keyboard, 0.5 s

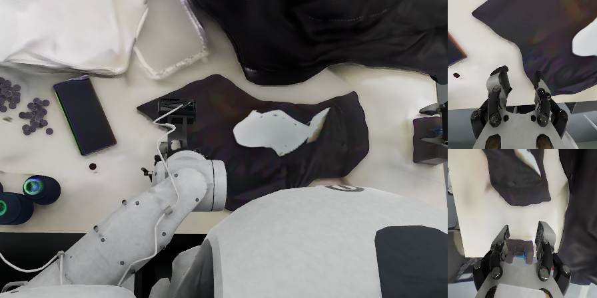R 665 708 207, -48 87 8, -3 -10 99, 56. L 123 788 128, 9 94 34, 99 -11 3, 47. Camera 858, 26 95 18, 96 -26 0

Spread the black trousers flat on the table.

L> d15 r1 i2 e1
